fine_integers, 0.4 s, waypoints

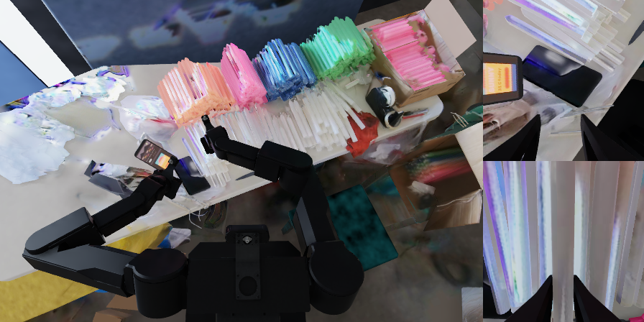R 506 110 111, 20 11 -97, 42 -91 -1, 19. L 348 249 169, 44 -25 -86, -51 -86 -1, 39. Camera 11 7 1277, 34 0 -94, -2 -100 -1
50619,11000,11067,-29885,-6586,-3418,1896,34783,24931,16907,28056,-7701,7635,3948

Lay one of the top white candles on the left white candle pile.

50657,11132,11215,-29863,-6638,-3462,3440,34788,24933,16894,28059,-7707,7636,4042
